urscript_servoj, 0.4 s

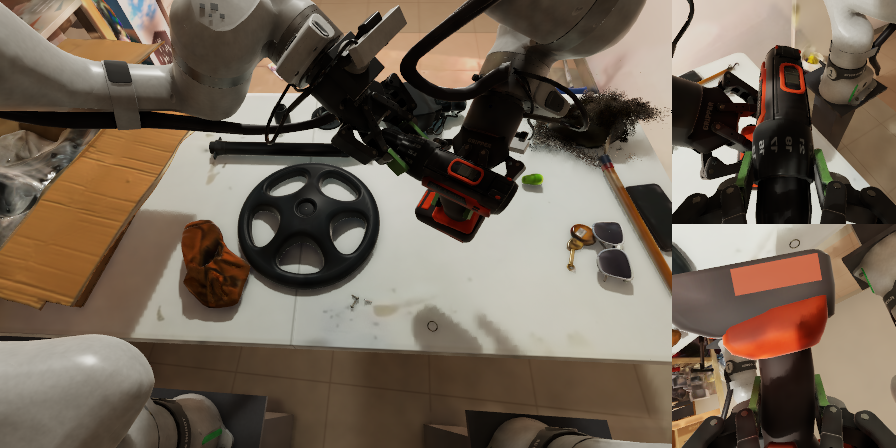R joints 6 10 1 -116 25 80 45, 358 -145 250, -72 33 -62, -57 -79 24, 46. L joints -119 -53 84 -125 -8 124 93, 388 -67 336, -45 -74 -50, -85 53 -1, 54. Camera 73 3 699, 48 7 -88, 6 -100 -4
servoj([0.1092, 0.1698, 0.0098, -2.0318, 0.4296, 1.3916, 0.7823]) # right
rq_move(125) # right
servoj([-2.0792, -0.9285, 1.4682, -2.1892, -0.1462, 2.1704, 1.6200]) # left
rq_move(104) # left

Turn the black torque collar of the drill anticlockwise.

servoj([0.1052, 0.1677, 0.0098, -2.0314, 0.4309, 1.3932, 0.7838]) # right
rq_move(237) # right
servoj([-2.2416, -0.8776, 1.5996, -1.9962, -0.2045, 1.9289, 1.4002]) # left
rq_move(218) # left
